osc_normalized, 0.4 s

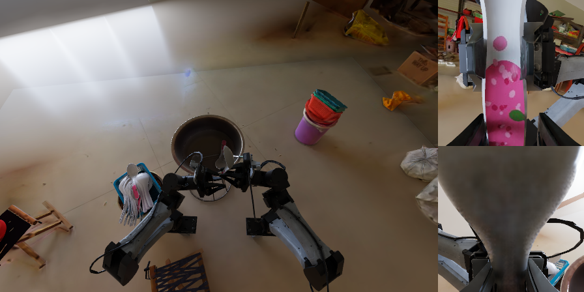R 129 -2 742, 6 98 16, 98 -3 -22, 23. L 114 2 695, 2 -99 16, -98 2 22, 39. Camera -133 8 1352, 52 2 -85, 3 -100 0

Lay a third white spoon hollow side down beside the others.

[-0.013, -0.095, -0.006, -0.068, -0.017, 0.021, 1.00, -0.008, 0.076, -0.015, -0.002, -0.001, 0.006, 0.18]
